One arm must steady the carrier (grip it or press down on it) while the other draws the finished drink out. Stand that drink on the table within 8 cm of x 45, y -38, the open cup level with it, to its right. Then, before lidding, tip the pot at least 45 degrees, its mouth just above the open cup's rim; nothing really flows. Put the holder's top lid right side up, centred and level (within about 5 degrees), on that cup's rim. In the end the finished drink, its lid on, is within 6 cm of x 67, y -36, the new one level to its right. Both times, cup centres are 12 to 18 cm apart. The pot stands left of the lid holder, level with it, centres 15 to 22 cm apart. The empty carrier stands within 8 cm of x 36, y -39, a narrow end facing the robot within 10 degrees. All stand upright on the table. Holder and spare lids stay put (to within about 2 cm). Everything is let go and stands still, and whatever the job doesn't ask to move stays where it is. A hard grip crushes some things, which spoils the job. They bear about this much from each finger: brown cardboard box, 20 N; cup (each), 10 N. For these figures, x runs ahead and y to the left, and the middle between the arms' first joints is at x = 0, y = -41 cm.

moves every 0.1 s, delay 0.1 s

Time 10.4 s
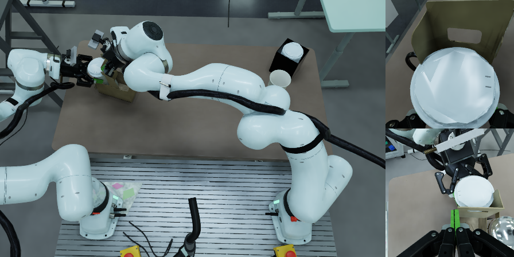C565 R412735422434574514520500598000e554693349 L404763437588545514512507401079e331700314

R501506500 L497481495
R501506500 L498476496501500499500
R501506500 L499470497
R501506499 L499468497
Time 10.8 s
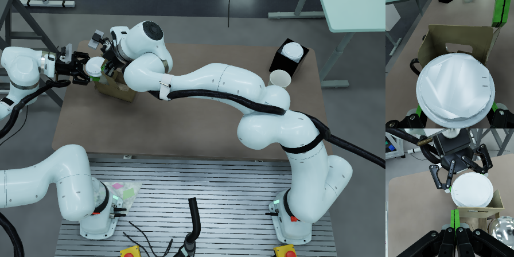C565 R412735422434574514520500598000e554693349 L402756436589544515512509401079e331700310

R501506499 L498468498
R501506499 L497468498
R501506500 L497469498
R501506500 L498468498
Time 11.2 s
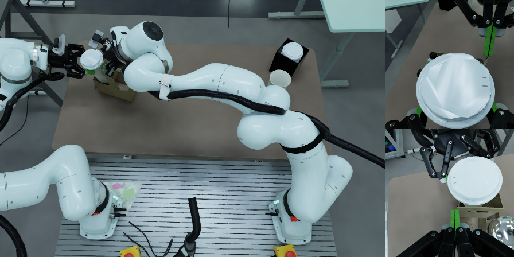C565 R412735422434574514520500598000e554693349 L401743435589543515512509401079e332697307

R501506500 L493471496
R501506500 L488473494
R501506500 L483480485
R501506500 L483485478
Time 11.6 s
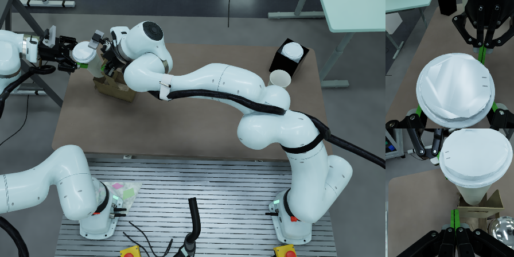C565 R412735422434574514520500598000e554693349 L397731433589544515512509401079e334696303

R501506500 L488493473
R501506500 L493498474
R501506500 L497501479
R501506500 L499500489
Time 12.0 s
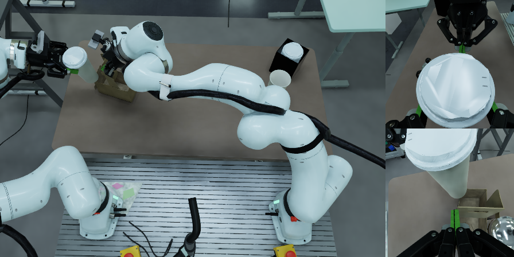C565 R412735422434574514520500598000e554693349 L392729423589543515512509401079e335696294

R501506500 L499499491
R501506500 L500500491
R501506500 L498500488
R501506500 L497500489
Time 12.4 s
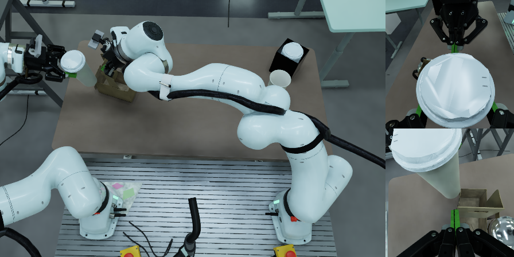C565 R412735422434574514520500598000e554693349 L391729419589544515512509401079e336697290

R501506500 L499499492
R501506500 L500499494
R501506500 L500500493
R501506500 L499500492
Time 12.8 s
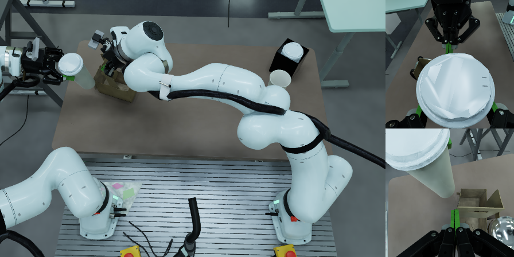C565 R412735422434574514520500598000e554693349 L390729417589544515512509401079e337698287

R501506500 L500500495
R501506499 L501500498
R501506500
R501506500
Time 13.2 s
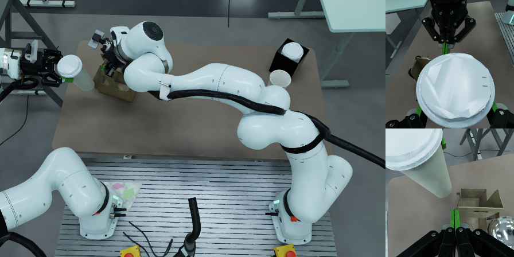C565 R412735422434574514520500598000e555692349 L389729415589544515512509401079e337698285

R501506500
R501506500
R501506500
R501506500
R501506500
R501506500
R501506500
R501506500
R501506500
R501506500
R503499499
R506492499
R513483498499500499540 L507499497500499501500
R518476497499502500540 L513499495499498501500
R527488496500506500540 L524499489498496501500
R533501497501509501540 L528499486497496500500
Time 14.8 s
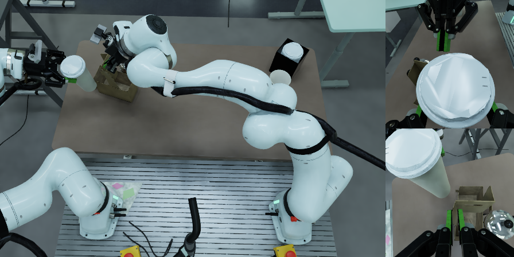C565 R417729422435574514521500598012e558688347 L392729414588545515513508401079e338697284

R536510498502511501540 L532499484497495501500
R536507498501511501540 L532498485498495501500
R536505497501511500540 L532498486498495501500
R536505497502511500540 L532498486497496500500
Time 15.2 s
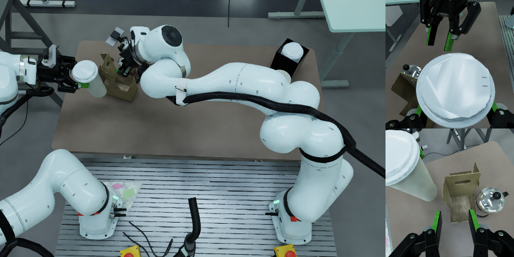C565 R432730421437574525537499593051e568675339 L406728407586547519520504402079e343696275

R536506497502511501533 L532499490498497500500
R536506497502511501525 L532499493498497500500
R537506498502511500516 L533502500
R536506498501512500507 L532503504
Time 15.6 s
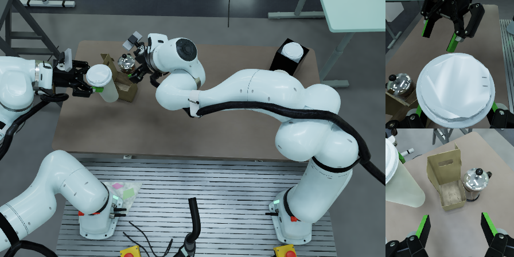C565 R446732420442573536551498586086e576668331 L419728403585548521524500403079e346696271

R536506498501512501500 L533504508
R536506498502511501500 L534504510
R537505497502511501500 L534504511
R537505497502511500500 L534505511
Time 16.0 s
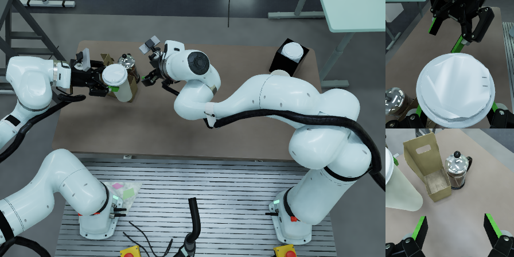C565 R461735419448572547564497576089e584663324 L433730406585548522524500403079e344693277

R536504498502511500500 L532505511
R535505498501511501500 L532506511
R535505497501511501500 L532508512
R535505497501511500500 L532509512
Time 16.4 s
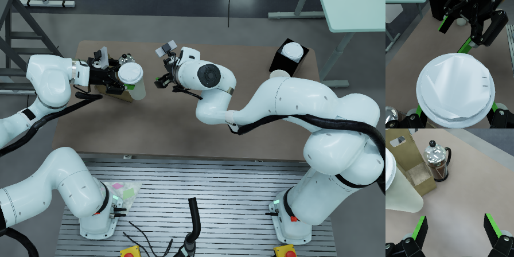C565 R475737419456570556576497565089e592660319 L446732409585548522525500403079e343688289

R535505497502511500500 L531510513
R535505498502510501500 L529510514500499500500
R536506497502510501500 L529511514
R536505497501511500500 L531511514
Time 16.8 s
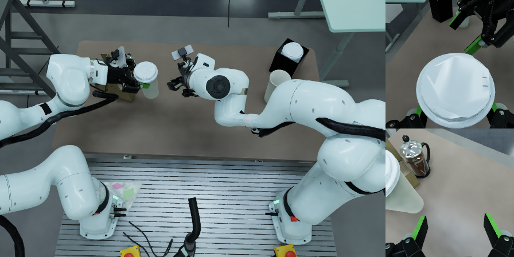C565 R488738418464569562584496554089e598658315 L457736413585549522525500403079e343684301

R535504496501511500500 L531511514
R535504496501511501500 L530511515
R536506497501510501500 L530512515499499500500
R536506497502510500500 L530512515e515493542
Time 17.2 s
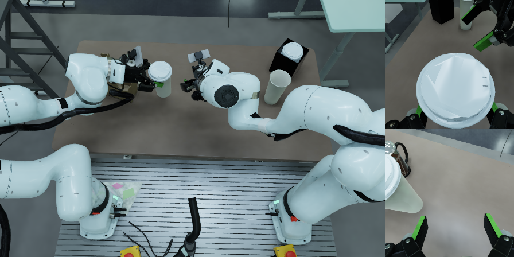C565 R505740417475568569593496537089e606658308 L472741418584549522526500403079e346681320

R534505497502511500500 L530512515
R535505497501511500500 L530512515
R535505497501511501500 L530512515
R535505497501511501500 L531512515
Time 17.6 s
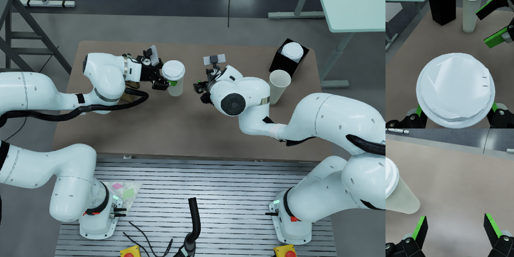C565 R517742416485567573597496524089e610658303 L482745423584549522526499404079e352679334

R535506496502510500500 L531512515
R535505496501510500500 L530512515500499500500
R535505497501511501500 L530513515
R535505497501511500500 L530513514
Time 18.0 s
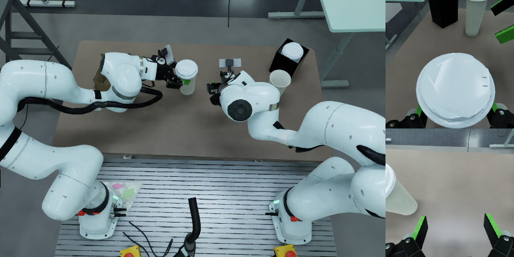C565 R534745415498565576600497506089e615659296 L497751428584549523527499404079e361682351

R534506496501510500500 L530513514
R534505496501510500500 L529513515499499500500
R535505497502510500500 L519518510
R535505497502511500500 L509522506
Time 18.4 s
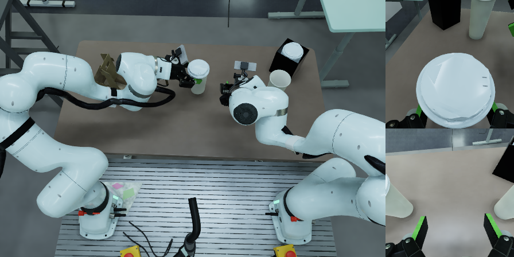C565 R549747414509564576599497490089e618660289 L509756432584550523528498404079e370685363

R535506497501511501500 L500521502
R535506496501511501500 L499515502
R534505496501510500500 L500507501
R534506496501510500500 L501502500
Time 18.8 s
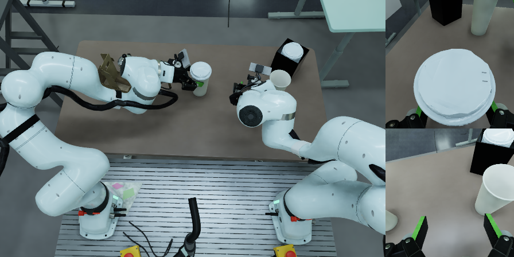C565 R563749413521563575597498474089e620662284 L510763433584550523528498404079e371691368

R531505497501510501500
R527504498501508500500
R521503498500506500500
R511502498500503500500
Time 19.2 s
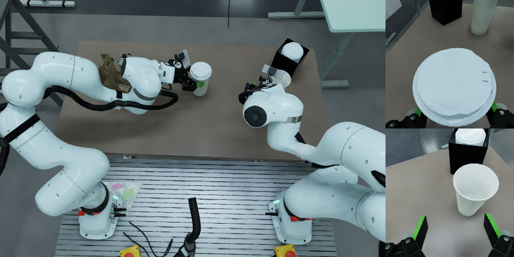C565 R576750412531562572592499461089e621663280 L510763433584550523528498404079e371691369

R509503498500503500500
R510502498500503500500
R512502499500503500500
R509502498500502501500
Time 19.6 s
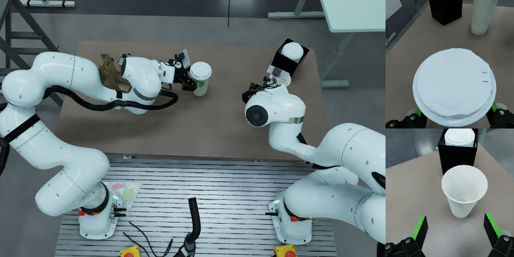C565 R580751412534562571590499457089e621664279 L510763433584550523528498404079e371691369

R507502498500502500500
R507502499500502500500
R507501499501502500500
R507502499501502500500
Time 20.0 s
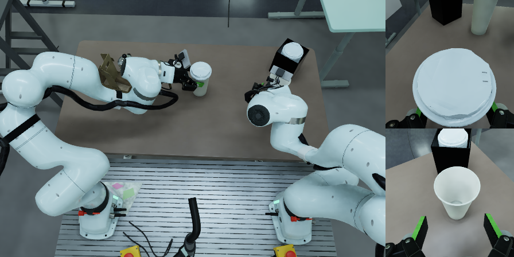C565 R583751412537562570589500454089e621664278 L510763433584550523528498404079e371691369

R504502499e505501501
R502501499e504500502
hold
hold
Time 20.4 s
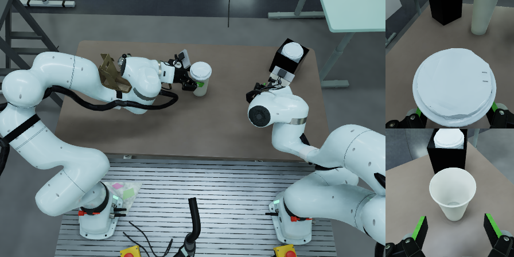C565 R585752412538561570588500452089e622664278 L510763433584550523528498404079e371691369

hold
hold
R502504505 L500500500500500500510
R504509510 L499500500500500500510
R508517520 L499500500500500500508
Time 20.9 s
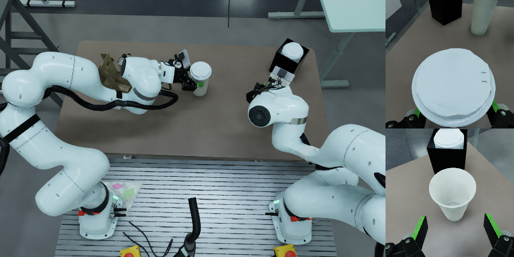C565 R585752412538561570588500452089e621664278 L510763433584550523528498404081e371691369

R510521526 L498499499
R511522528 L493496497
R511521527 L487492496
R508516520 L477487493
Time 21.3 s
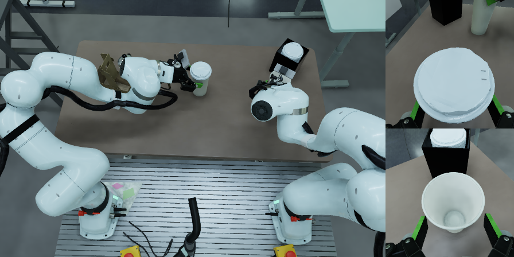C565 R590761422538561569588500452089e614660290 L508762433584549523528498404089e369690367

R506512514 L472484490
R501505506 L469484489499499502460
R500501502 L470487490497497503460
R499500501499500501490 L471493492494493506460
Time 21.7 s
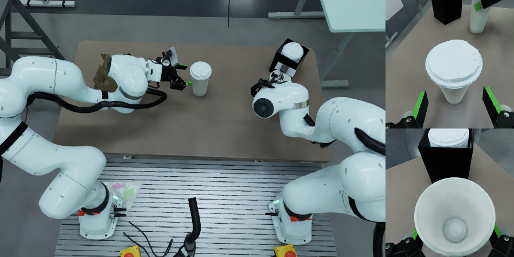C565 R592764426538561570588500452089e611658297 L499757431584550524528498404086e363685358

R500501500499500501490 L472496494492490509460
R500498500499500500492 L472500495490489511467
R500496500 L473500495489488511478
R500489500 L471502496488488511489
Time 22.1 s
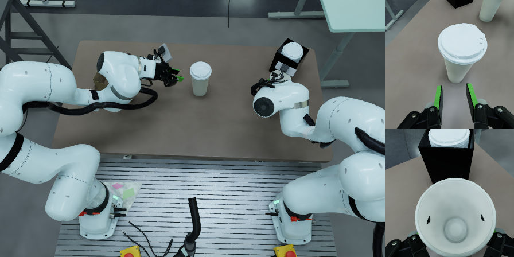C565 R592764426537562569588500452079e612658297 L487755429574561528540493409041e369671340

R500485500 L470502495488488511500
R500479499 L471502496489488511500
R500476499 L471500496490487511500
R500484499 L471502496489487511500
